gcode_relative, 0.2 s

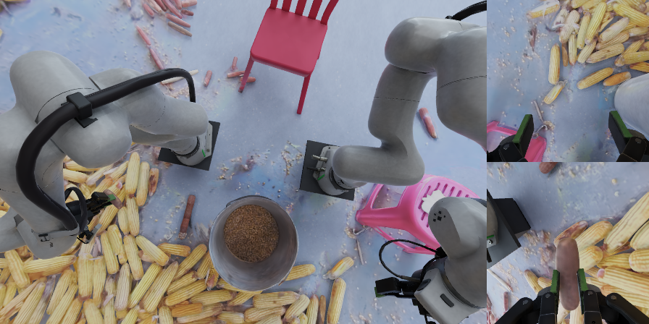R 285 -556 251, -39 27 -88, 76 -45 -48, 25. L 348 386 503, 45 -1 -89, 0 -100 1, 91. Camera 212 -40 1145, -20 -4 -98, -21 98 0

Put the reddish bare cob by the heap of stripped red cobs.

T1 G91 G1 X-19.5 Y-21.3 Z-6.5 A0.0 B0.0 C-4.8 S0.0
